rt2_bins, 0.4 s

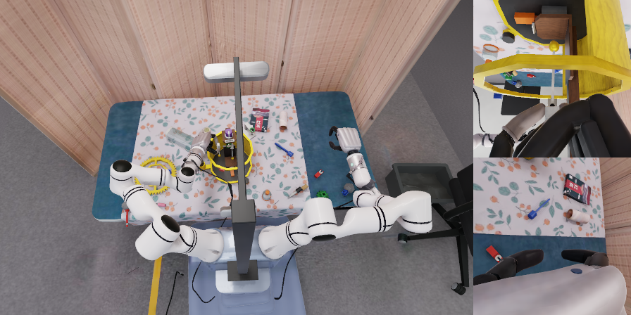R 411 -411 262, 47 47 -75, 86 -5 51, 23, tips -7 99 117, -22 118 147, -26 82 95, -39 82 75, -57 86 66. L 441 74 197, 6 -82 -58, 100 8 -2, 14, tips 13 96 110, 38 118 138, 39 81 90, 54 82 79, 65 87 60. Camera -183 14 1245, 48 -2 -88, -6 -100 -2

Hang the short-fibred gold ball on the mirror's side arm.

0 128 128 128 128 128 128 185 128 128 128 128 128 128 128 128 128 128 128 128 128 128 128 128 125 120 128 128 128 244 128 128 128 128 128 128 128 128 128 128 128 128 128 128 128
